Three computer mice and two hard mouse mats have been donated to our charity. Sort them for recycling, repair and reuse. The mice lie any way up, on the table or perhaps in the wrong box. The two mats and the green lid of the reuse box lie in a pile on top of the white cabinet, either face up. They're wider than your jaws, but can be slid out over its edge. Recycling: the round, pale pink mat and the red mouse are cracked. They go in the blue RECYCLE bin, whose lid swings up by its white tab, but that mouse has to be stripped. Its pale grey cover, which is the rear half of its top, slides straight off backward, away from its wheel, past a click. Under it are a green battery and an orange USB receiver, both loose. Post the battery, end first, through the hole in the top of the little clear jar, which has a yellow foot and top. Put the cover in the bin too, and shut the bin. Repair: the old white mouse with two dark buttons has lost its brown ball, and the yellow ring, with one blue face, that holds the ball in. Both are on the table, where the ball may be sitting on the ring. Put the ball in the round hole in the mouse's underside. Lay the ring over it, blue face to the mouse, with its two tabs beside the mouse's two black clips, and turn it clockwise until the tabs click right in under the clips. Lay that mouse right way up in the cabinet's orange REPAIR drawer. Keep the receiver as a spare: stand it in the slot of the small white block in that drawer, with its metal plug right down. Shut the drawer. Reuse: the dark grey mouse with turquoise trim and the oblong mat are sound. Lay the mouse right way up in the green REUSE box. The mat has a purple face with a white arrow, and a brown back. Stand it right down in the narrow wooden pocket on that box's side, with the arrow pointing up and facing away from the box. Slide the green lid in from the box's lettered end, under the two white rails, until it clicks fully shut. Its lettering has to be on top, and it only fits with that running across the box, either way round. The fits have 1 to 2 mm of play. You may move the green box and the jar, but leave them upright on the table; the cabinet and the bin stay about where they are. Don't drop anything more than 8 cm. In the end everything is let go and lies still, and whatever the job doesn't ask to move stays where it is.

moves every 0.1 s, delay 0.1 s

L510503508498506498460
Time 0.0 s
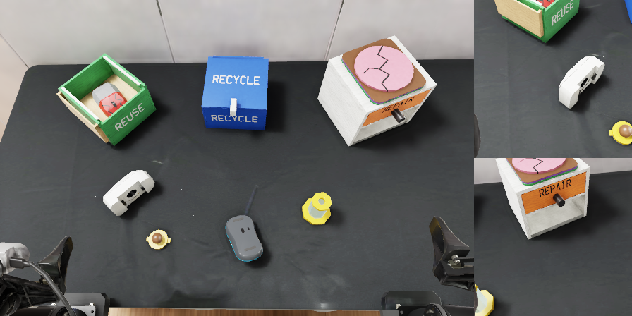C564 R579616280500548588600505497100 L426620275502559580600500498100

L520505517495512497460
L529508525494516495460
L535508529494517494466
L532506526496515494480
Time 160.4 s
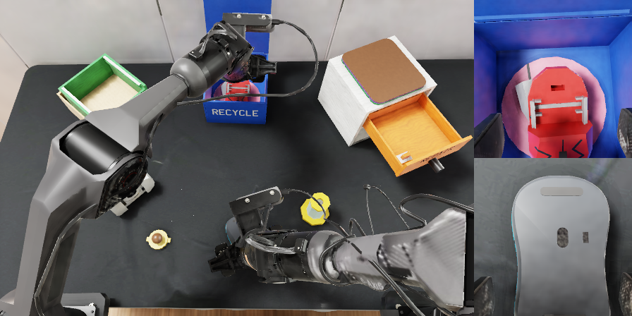C564 R502674285483596524593508535078 L498651374503587549600500494070

R501499503
R501499502
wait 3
R500499501500500501492
R500499500500500501492
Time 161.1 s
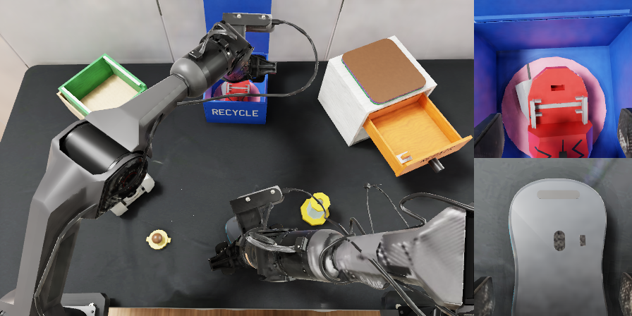C564 R502674286483596524594508534075 L498651374503587549600500494070

R500500500500500500485
R500499500500500500485
R499499500500500501485
R499499500500500500485
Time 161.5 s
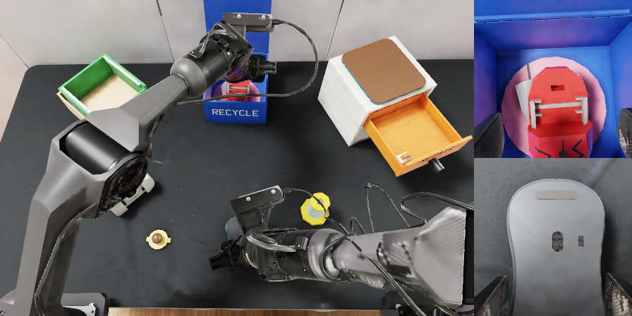C564 R502674286483596524594509534056 L498651374503587549600500494070

R500499500500500500485
R500499500500500500492
R500499500500500500492
R500499500500500500492
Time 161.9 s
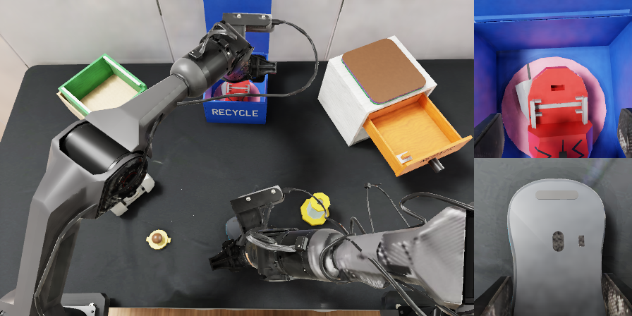C564 R502674286483596524594509534054 L498651374503587549600500494070

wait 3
R500485500 L497495496497498495505
R500470500 L495489491493495490505
R500473501 L495491492494496491500
R500471505498504502490 L494492490493495489500
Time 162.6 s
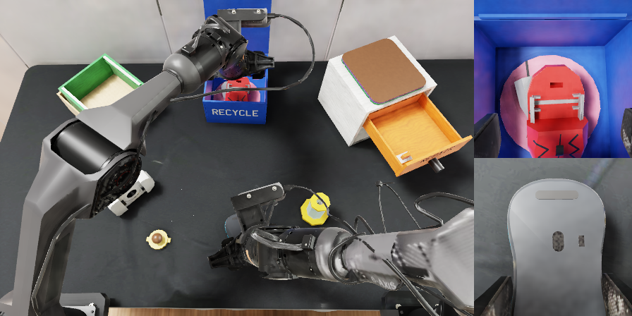C564 R502669286482595523594510534054 L497648374508588547600493497075

R500467510496508505490 L493493487492495488500
R499468512496508506490 L495494487492495488500
R498467516494510508490 L495489487492494486500
R499467519492513510490 L495485485491493483500
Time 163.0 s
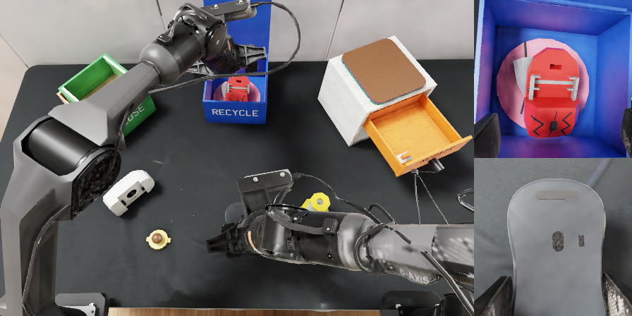C564 R502658289478595521596517523054 L494643369517590540598479506075

R498466523491515513490 L494482483489492480500
R498466525491516514490 L493481483489491479500
R498468525492515515490 L493481483489491479500
R498470525492515515490 L494482482489491480500
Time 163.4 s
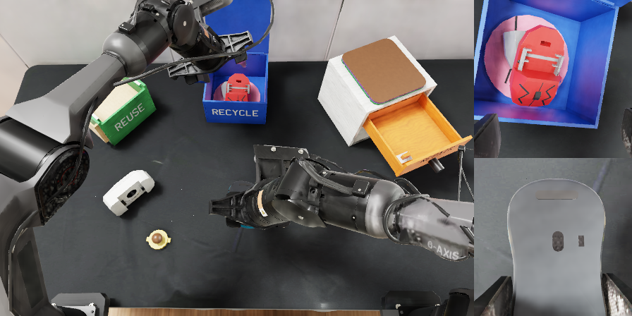C564 R502648297468593516595532501054 L491636364534588532589458520075

R497470526492515516490 L494482482489491479500
R497470527492515516490 L494481482489491479500
R497470527493514517490 L494481482489491479500
R497470527493514517490 L495481482489490479500
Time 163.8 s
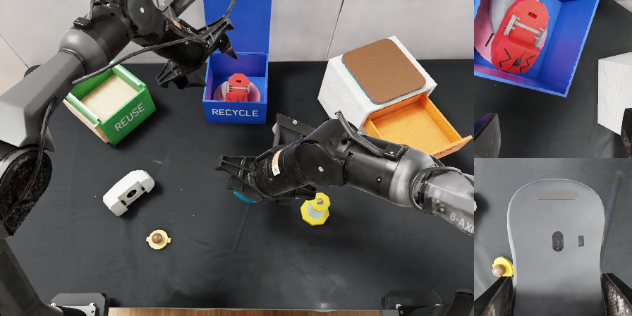C564 R503640306455588514586547480054 L489628359551581528573442535075

R497471528494514518490 L495481482489491479500
R497470528494514518490 L496481482489491479500
R497470529494513519490 L496481483489491479500
R496469530495513519490 L497481483489491479500
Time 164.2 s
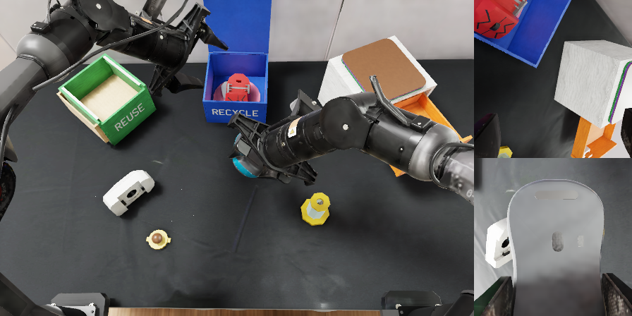C564 R503633314443581516573558463054 L487621354565571527556432548075

R496469530495513519490 L498481483490491478500
R496471529494513519490 L499481483490492478500
R496472530494512520490 L501482485490492478500
R496474530494511520490 L502482486490492478500
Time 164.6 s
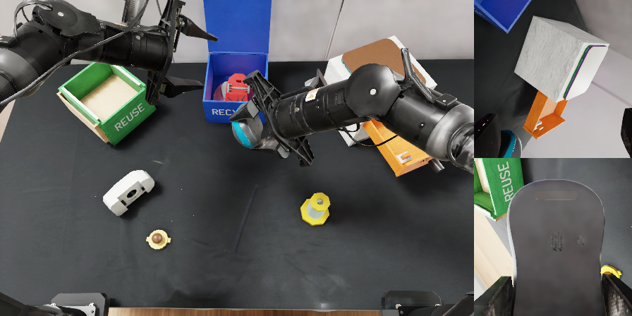C564 R502623325429567522548569446054 L485612349579555529528426561075

R496475530494511520490 L509485489490492477500
R496475530494511520490 L516487492490492477500
R496483521496507514490 L514493496493495484500
R496484519497506513490 L508498499496497492500
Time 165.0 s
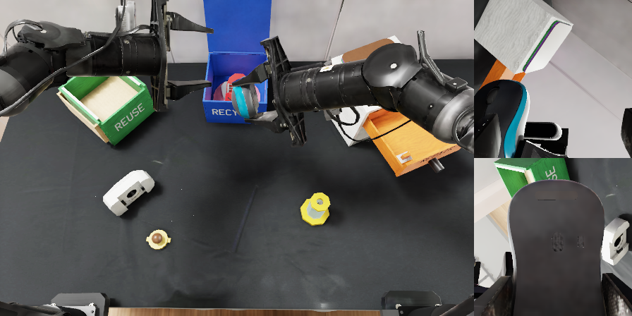C564 R502616333421554528528573437054 L488607346586539532507428569075

R496484519497505512490 L504502499
R497484520497506512490 L502504499
R497488515498504509490 L502505499
R497490512498503508490 L503505499
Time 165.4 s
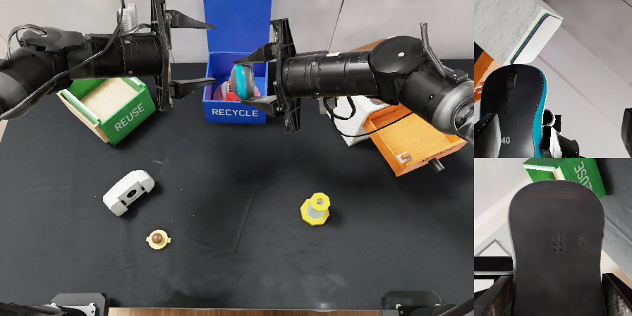C564 R501612338417545532513573433054 L488606347587536533502429570075

R497491512499502507490 L502504499
R497491512499502507490 L502503499
R497491510499502507490 L501502500
R497491509499502507490
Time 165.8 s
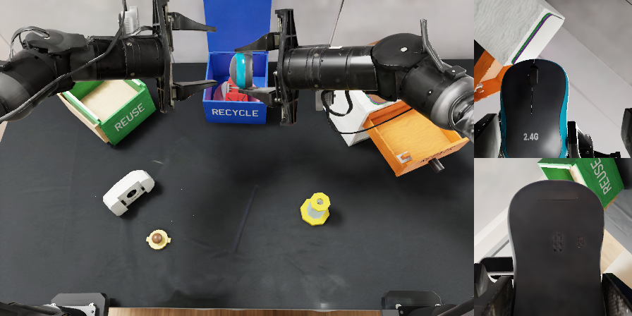C564 R501610342415540535505572430054 L489607346587536533502429571075

R497492509499501506490
R497492509499501506490
R497494507500501505490
R497495504500500503490
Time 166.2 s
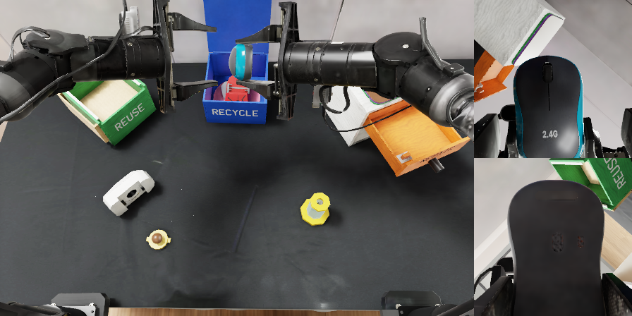C564 R501608344414535537498570429054 L489607346587536533502429571075

R498497502
R498499502
R498499502
R498498502
R498498501
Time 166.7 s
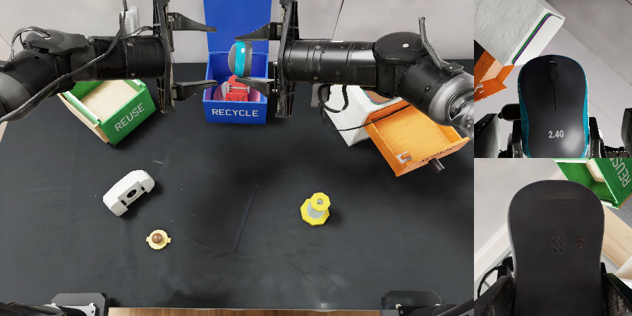C564 R500608345414534537498570429054 L489607346587536533502429571075

R499498500
hold
hold
hold
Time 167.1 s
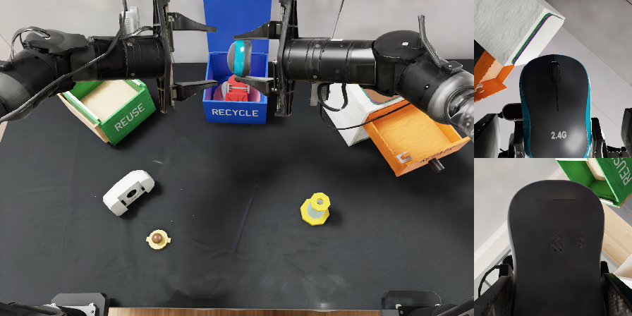C564 R500607345413534536498570429054 L489607346587536533502429571075

L509505504499503501500
L516509507498505501500
L518509507498505501500
L516508505499505501500
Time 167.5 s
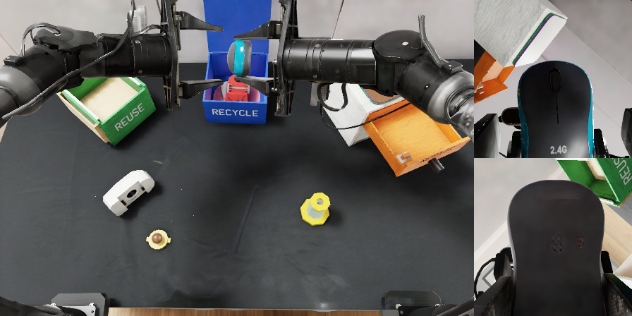C564 R500607345413534536498570429054 L492609348588537531504430572075

L514506503499504501500
L512505503499504501500
L510503501500503501500
L508502501
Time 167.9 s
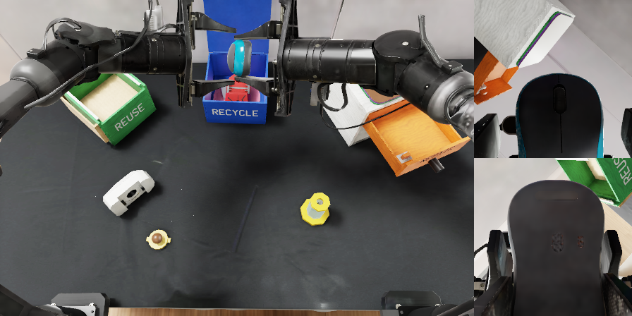C564 R500607345413534536498570429054 L497612350589538527507432573075

L508502500
L508502502
L508503503
L506502503
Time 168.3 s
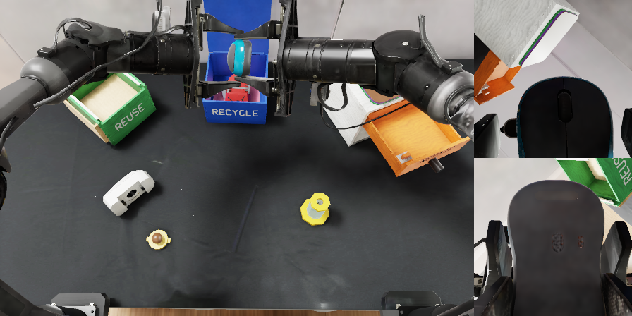C564 R500607345413534536498570429054 L500613350589538525509432573075

L503500502
L501498502
L501497502
L500497501
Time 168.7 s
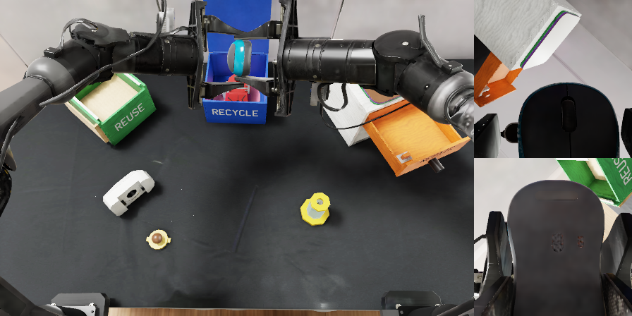C564 R500607345413534536498570429054 L501614350589538525509432573075

L500498501
hold
hold
hold
hold
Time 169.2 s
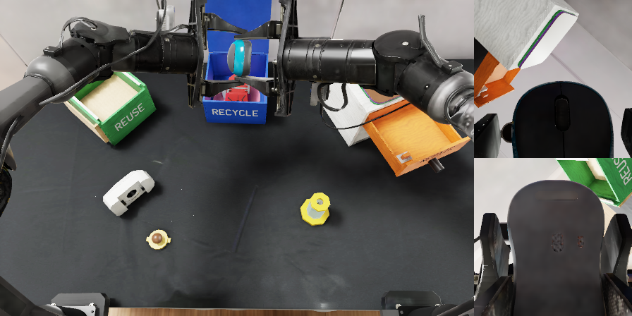C564 R500607345413534536498570429054 L501613351589538526509431572075

hold
L500500500500500500492
L500500500500500500492
L500500500500500500485
L500500500500500500485
L500500500500500500485
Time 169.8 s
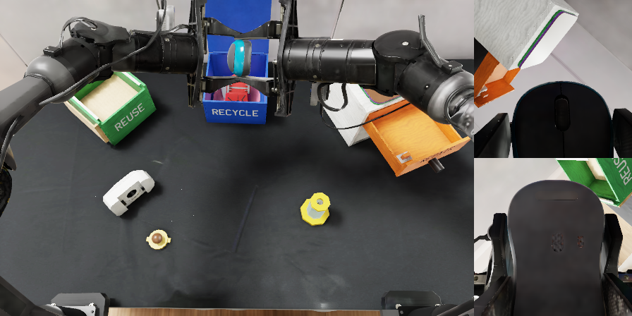C564 R500607345413534536498570429054 L501613351589538526509431572061

L500501500500500500485
L500500500500500500492
L500501500500500500492
L500501500500500500492
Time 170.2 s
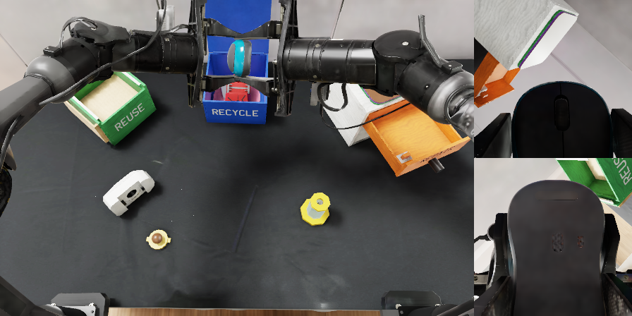C564 R500607345413534536498570429054 L501613351589538526509431572059

hold
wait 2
R500500500500500500522
R500500500500500500522
R500501500500500500513
